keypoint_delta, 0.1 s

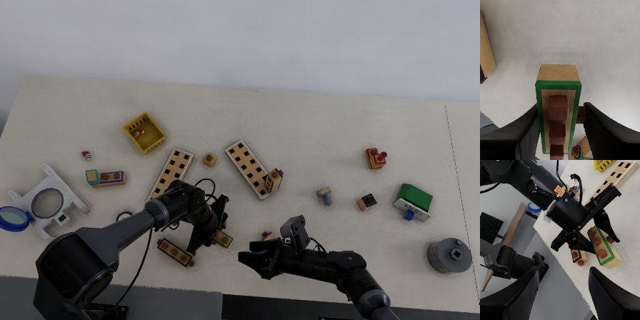R 26 790 107, -90 38 22, 44 76 47, 55. L -60 910 172, 22 97 -14, 51 0 86, 42. Camera 966, 0 92 39, 100 0 0

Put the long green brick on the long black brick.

R500500500498496498502503502 L461480491477500462520500535
